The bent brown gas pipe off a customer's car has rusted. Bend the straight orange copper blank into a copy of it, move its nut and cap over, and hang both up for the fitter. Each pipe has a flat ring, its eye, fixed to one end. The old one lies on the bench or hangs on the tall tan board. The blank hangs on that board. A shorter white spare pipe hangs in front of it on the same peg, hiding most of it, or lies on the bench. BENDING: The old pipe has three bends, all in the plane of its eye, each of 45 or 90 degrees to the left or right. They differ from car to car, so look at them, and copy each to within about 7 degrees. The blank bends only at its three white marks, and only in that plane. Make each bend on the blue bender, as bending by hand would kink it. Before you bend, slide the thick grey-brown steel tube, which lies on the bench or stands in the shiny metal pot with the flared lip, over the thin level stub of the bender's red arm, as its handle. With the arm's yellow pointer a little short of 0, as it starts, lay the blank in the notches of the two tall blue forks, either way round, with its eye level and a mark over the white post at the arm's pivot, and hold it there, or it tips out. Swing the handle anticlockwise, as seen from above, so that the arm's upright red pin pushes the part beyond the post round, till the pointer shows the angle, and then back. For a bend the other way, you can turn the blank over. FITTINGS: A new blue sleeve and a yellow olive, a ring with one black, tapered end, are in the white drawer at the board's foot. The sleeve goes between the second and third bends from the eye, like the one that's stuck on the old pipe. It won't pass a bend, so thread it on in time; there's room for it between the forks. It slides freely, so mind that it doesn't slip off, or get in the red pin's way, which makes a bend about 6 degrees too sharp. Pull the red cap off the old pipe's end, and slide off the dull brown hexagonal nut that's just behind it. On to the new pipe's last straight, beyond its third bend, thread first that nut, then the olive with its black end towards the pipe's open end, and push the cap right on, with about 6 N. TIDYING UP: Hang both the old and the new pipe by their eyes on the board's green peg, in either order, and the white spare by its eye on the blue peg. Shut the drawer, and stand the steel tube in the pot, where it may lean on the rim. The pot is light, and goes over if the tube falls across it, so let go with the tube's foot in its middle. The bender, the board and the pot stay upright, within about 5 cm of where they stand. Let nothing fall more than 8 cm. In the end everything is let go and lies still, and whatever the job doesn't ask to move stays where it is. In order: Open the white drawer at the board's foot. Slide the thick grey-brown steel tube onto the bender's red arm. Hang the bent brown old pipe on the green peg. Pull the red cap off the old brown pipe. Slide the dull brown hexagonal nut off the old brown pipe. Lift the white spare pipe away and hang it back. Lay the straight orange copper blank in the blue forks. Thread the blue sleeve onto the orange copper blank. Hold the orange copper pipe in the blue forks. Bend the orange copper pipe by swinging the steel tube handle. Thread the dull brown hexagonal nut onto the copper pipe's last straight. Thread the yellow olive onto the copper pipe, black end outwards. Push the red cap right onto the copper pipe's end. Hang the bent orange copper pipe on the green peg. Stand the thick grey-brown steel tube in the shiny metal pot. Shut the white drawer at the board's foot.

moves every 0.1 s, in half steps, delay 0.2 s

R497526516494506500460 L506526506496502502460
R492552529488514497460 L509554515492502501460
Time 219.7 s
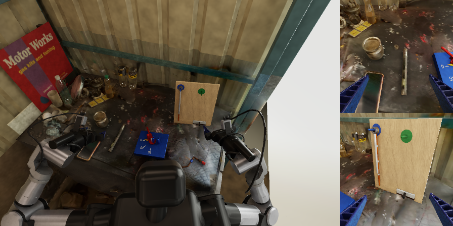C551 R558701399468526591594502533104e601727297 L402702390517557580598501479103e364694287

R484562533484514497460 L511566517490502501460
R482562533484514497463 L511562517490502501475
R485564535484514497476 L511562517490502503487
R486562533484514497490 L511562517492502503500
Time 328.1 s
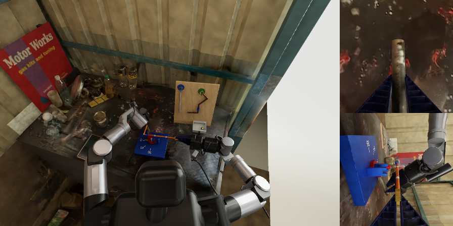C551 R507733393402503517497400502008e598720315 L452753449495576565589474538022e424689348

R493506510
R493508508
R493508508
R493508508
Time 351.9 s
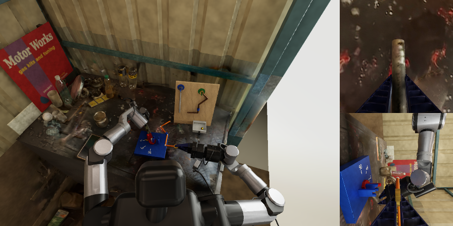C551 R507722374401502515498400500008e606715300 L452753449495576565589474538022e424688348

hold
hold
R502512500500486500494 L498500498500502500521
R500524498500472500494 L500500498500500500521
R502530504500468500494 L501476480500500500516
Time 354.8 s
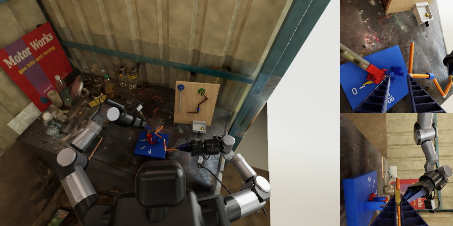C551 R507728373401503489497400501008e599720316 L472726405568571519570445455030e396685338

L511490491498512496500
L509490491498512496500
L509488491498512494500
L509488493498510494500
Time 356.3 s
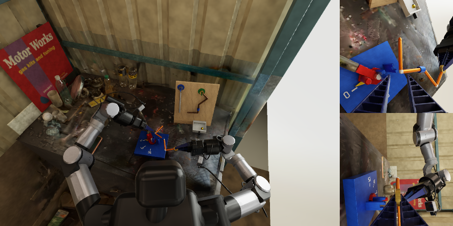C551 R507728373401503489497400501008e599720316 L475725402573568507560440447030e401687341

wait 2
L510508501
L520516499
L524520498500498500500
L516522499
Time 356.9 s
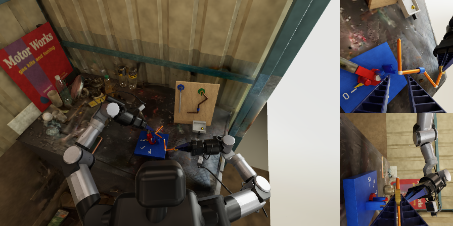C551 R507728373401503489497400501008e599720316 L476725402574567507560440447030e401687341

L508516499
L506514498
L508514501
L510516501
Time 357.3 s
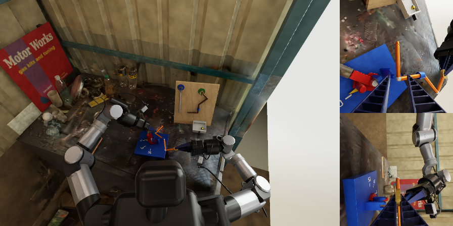C551 R507728373401503489497400501008e599720316 L479727402574567508560440447030e401688341

L510516501
L508516501
L506514498
L502510500498500502469
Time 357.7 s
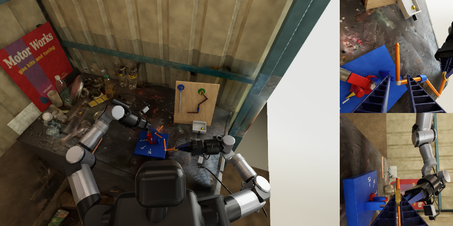C551 R507728373401503489497400501008e599720316 L481729402574567508560440447030e402689342

L500506500500498502469
L500504500500498502483
L500502498500500500493
L500504500500500500493
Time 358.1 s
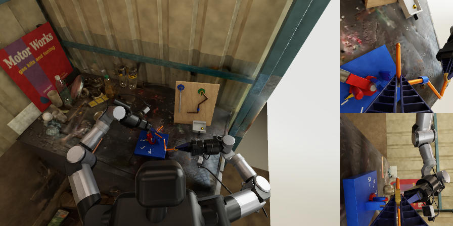C551 R507728373401503489497400501008e599720316 L482730402573568508561441447007e403689342

L500504500500500500493
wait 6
R500500500500500500524
R500500500500500500524
R500500500500500500518
hold
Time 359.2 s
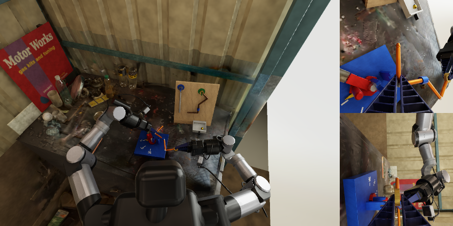C551 R507728373401503489497400501020e599720316 L482730402573568508561441447007e402689342

hold
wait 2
R530500502
R560498504502498500500
R550504502514492495500
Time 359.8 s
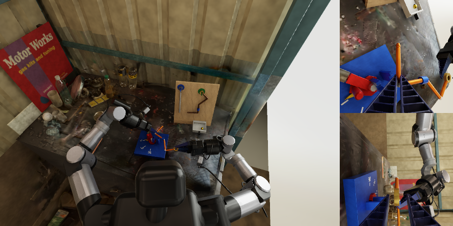C551 R507728373401502489497400501030e598720316 L482730402573568508561441447007e402689342

R523506492525484492500
R505504484529478492500
R499506484529478492500
R497506484531478490500
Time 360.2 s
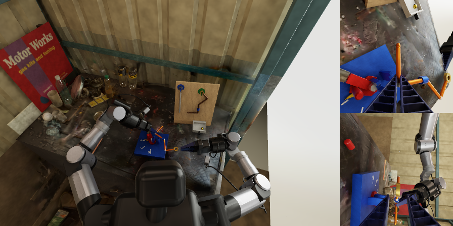C551 R515728372402508481494401488030e598718318 L482730402573568508561441447007e402689342

R499506482531476490500
R499506482531476490500
R497506482529476490500
R497506482529476490500
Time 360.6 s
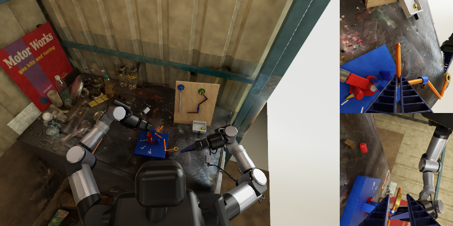C551 R515730369407518469492405468030e595716324 L482730402573568508561441447007e402689342

R497506482531476492500
R499506482531474492500
R499506480531474492500
R497506480530474494500e497468518
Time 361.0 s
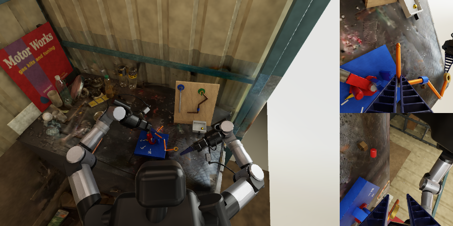C551 R514731364416534458494417445030e592713329 L482730402573568508561441447007e402689342

R497506480530474494500e499464516
R499506482529474492500
R499506480529474492500
R499506480531474492500
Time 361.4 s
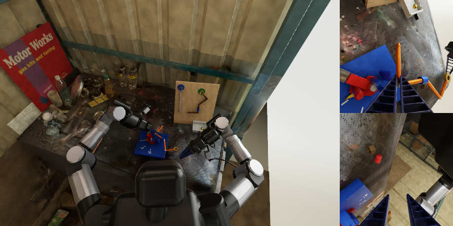C551 R514732361426547452502431428030e591708333 L482730402573568508561441447007e402689342

R499508480531474492500
R501506482531472492500e501464508
R501506482530472494500e502460506
R501506482529474492500
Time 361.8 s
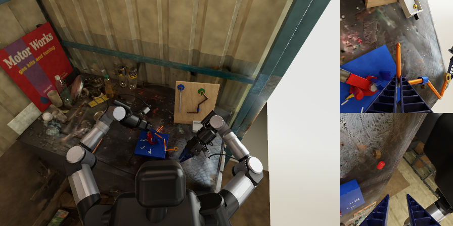C551 R514734357438562452514448416030e590704335 L482730402573568508561441447007e402689342

R499508482529472492500
R499506482529472494500
R499508482529472494500
R499506484529472492500e500464502
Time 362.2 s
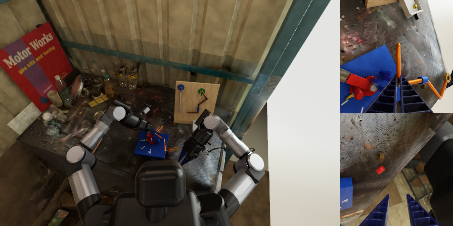C551 R514735354449573455527463411030e590699336 L482730402573568508561441447007e402689342

R499506484529472492500e502458502
R501508484529472492500
R501512486529470494500
R500514494529470494500
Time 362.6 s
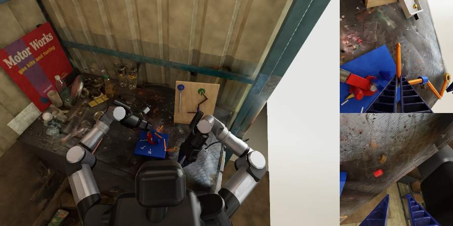C551 R513737350462585463545482413030e589693337 L482730402573568508561441447007e402689342

R498518498527472492500
R496522502527472492500e489476509
R498528506527470492500e489476509
R501530510527470490500
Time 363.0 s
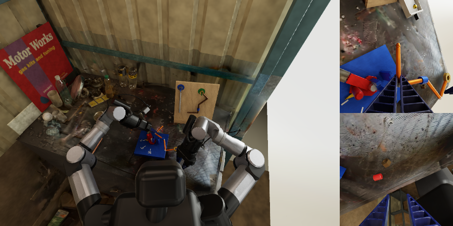C551 R513739350472592473560494420030e588691339 L482730402573568508561441447007e402689342

R497530508527470490500
R498526506525474492500
R498522504521478493500
R498518506516480495500
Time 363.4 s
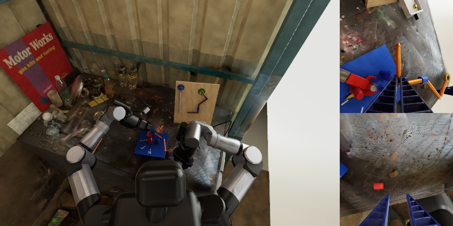C551 R512746352483598488577505436030e585688341 L482730402573568508561441447007e402689342

R498510502508488497500e496484502
R500508502506492496500e498482500
R504510506510490495500
R500512504512488497500
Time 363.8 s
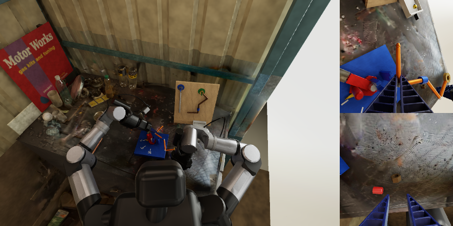C551 R512749353487599496584509446030e583688342 L482730402573568508561441447007e402689342

R498512502510488497500
R500512504510488497500
R500508502506492496500
hold
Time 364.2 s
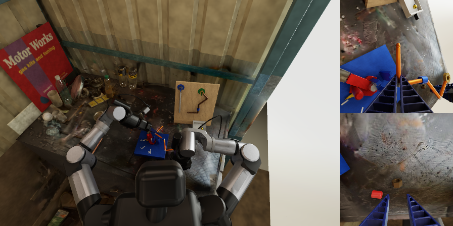C551 R511751354490599503588510453030e583687342 L482730402573568508561441447007e402689342

hold
hold
hold
hold
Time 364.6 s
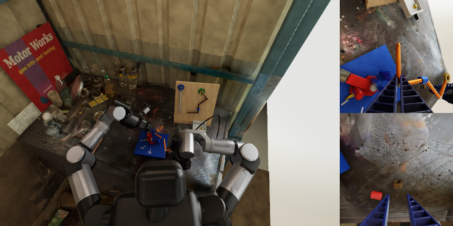C551 R511752354491599504589510455030e582687343 L482730402573568508561441447007e402689342

hold
R500514502500498500500
R498526502
R496528498498496502500
R496522498
R496518500
R496516500
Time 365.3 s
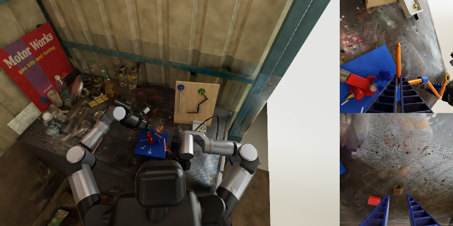C551 R511756354490599504590510457030e582689343 L482730402573568508561441447007e402689342

R498510500
R500510500
R498512502
R498514500
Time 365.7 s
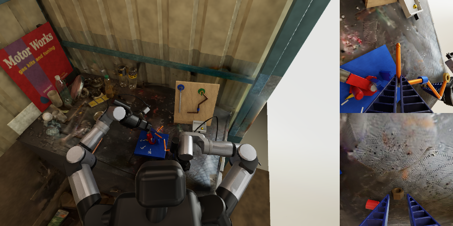C551 R511759354490599504590510457030e582691343 L482730402573568508561441447007e402689342

R498510500
R498504500500500500470
R498502500500500500470
R500500500500500500480
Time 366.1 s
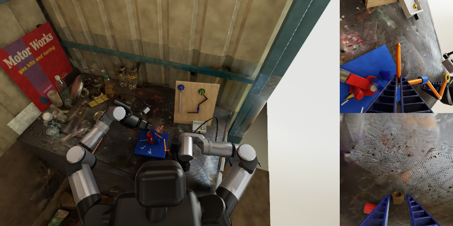C551 R511761354490599504590510457030e582692343 L482730402573568508561441447007e402689342

R500500500500500500481
R500500500500500500481
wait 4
R502474502
R502448504
R518434531504504502490
R535434549504506504490
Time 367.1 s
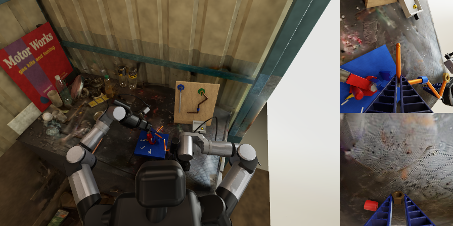C551 R511758354491600503590510457021e582690343 L482730402573568508561441447007e402689342

R547434568506510506490
R549436578505510508490
R527450576504510506490
R501464570504510506490
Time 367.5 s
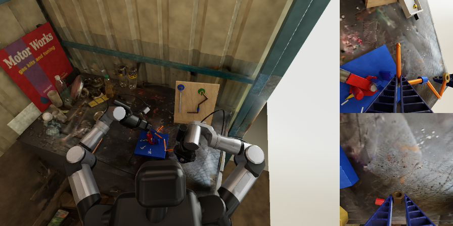C551 R518745364488599507588514455021e586684340 L482730402573568508561441447007e402689342

R488474559504508506490
R480482559504508506490
R466486560504508506490e464488523
R462488559504508506490e460486525
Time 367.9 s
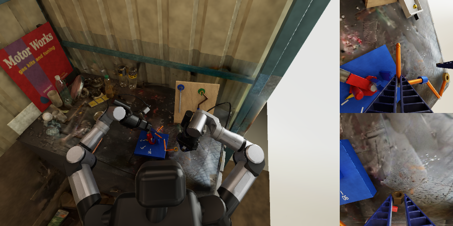C551 R519738378484598510584519449021e584682341 L482730402573568508561441447007e402689342

R475492542502506504490
R473494542502506504490
R464490554504506504490
R458488561504508506490
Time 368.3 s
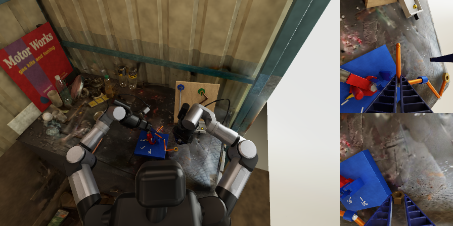C551 R512736388482597513581522446021e577681345 L482730402573568508561441447007e402689342

R473492544502506504490
R475494544502506504490
R468492556504506504490
R464490560504508506490
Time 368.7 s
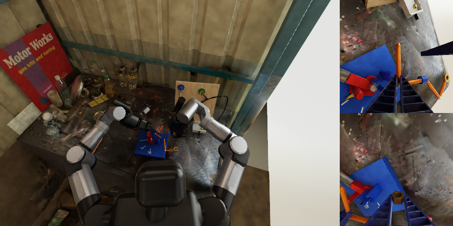C551 R505734398479597515578526443021e568681349 L482730402573568508561441447007e402689342

R477492544504506504490
R481494539502506504490
R479494537502504504490
R482494533502504504490
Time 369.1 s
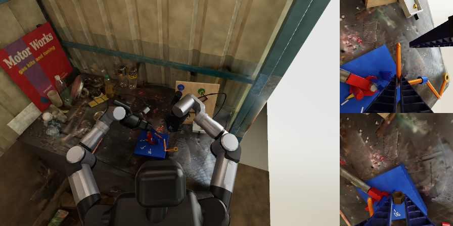C551 R500732408477596518575529441021e560680352 L482730402573568508561441447007e402689342

R488494527
R490496523502504502490
R491498517
R493498516
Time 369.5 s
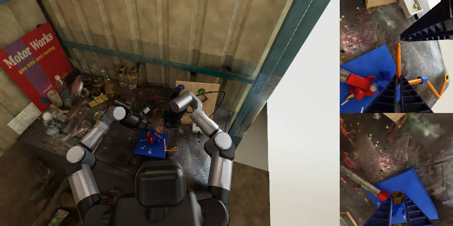C551 R496731414476595520573531439021e553680354 L482730402573568508561441447007e402689342

R493498514
R491498507502502502490
R490498501
R488498499
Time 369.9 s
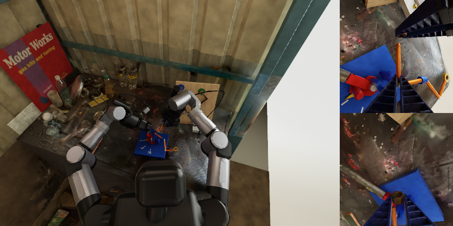C551 R495731416475595520572532439021e549679354 L482730402573568508561441447007e402689342

R492500501
R496500502
hold
hold
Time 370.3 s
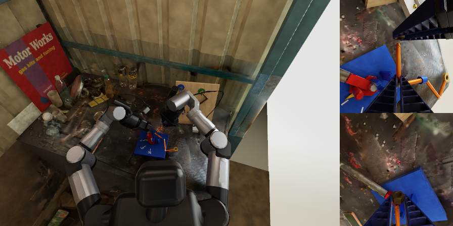C551 R492731416475594521572533439021e549679354 L482730402573568508561441447007e402689342

hold
R496498500502500502490
R492498495506500502490
R494498496
R494500494
R492498495502498502490
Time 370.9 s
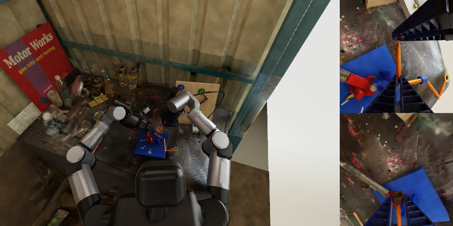C551 R492731416474594523571535439021e551680354 L482730402573568508561441447007e402689342

R492498493
R495500492
R493500491
R493500491
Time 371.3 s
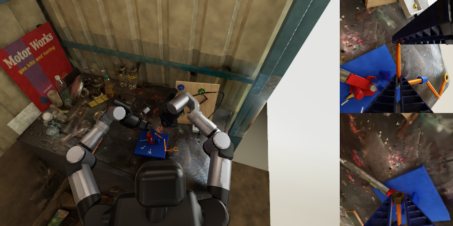C551 R490730415473593524572536440021e552680354 L482730402573568508561441447007e402689342

R494500494
R494500494
R492500493
R493500491
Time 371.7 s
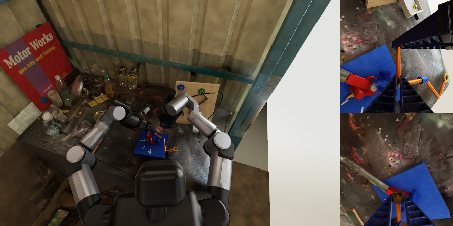C551 R489731413473593524572536440021e553680354 L482730402573568508561441447007e402689342

R493500489
R493500489
R491500491
R494500496
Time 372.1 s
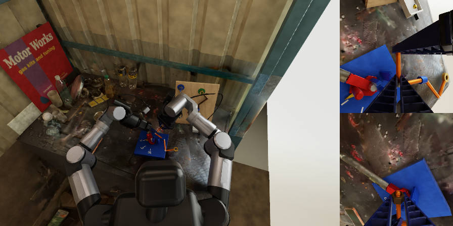C551 R488730411473593524572536440021e553680354 L482730402573568508561441447007e402689342

R494500494
R493500491
R493500489
R496500494
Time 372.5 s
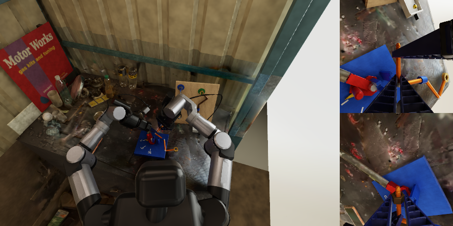C551 R486730410473593524571536440021e553680354 L482730402573568508561441447007e402689342

R494502496
R494502494
R491502489
R494500494
